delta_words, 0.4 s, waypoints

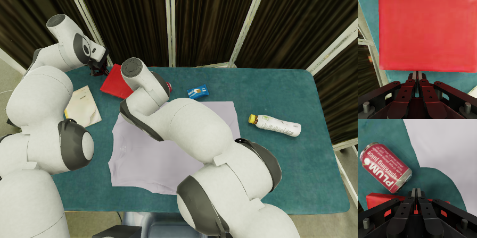R -137 809 452, 1 97 25, -35 23 -91, 1. L -356 799 574, 16 98 7, -34 12 -93, 1. Camera 868, 1 93 38, 100 -1 0

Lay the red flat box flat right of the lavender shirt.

R left 26 up 56 near 1 tipaway 1 ccw 1 tipleft 4 close 1 L right 32 up 39 near 21 tipnear 3 tipright 2 close 1
